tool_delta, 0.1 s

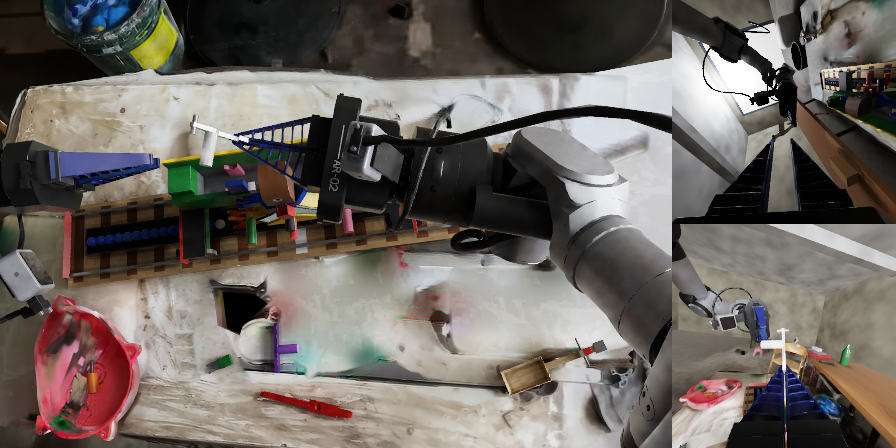R -186 552 244, -96 -25 16, 20 -19 96, 4. L -266 516 212, 98 19 10, -21 95 23, 26. Camera 855, -16 95 27, 99 17 0

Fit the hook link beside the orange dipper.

R500500500500500500496 L503498515500500501501
